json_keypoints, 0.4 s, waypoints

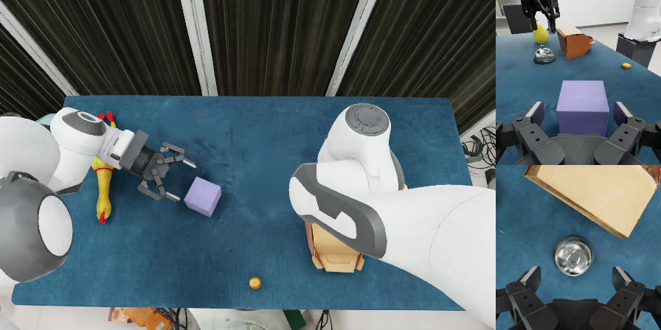R 493 -158 103, 0 1 -100, -54 84 1, 85. L 495 189 84, -31 -88 -37, -94 34 -1, 85. Camera 215 13 890, 38 2 -92, 4 -100 0
{"right": {"points": [492.8, -159.7, 223.4, 520.6, -202.5, 102.8, 464.7, -114.1, 104.0]}, "left": {"points": [532.2, 294.1, 127.8, 445.4, 206.8, 83.2, 543.8, 171.0, 84.5]}}

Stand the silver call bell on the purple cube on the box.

{"right": {"points": [503.0, -159.3, 211.9, 531.5, -202.9, 91.7, 475.9, -113.9, 92.1]}, "left": {"points": [531.4, 293.2, 126.9, 441.6, 209.1, 81.9, 539.2, 170.5, 81.8]}}
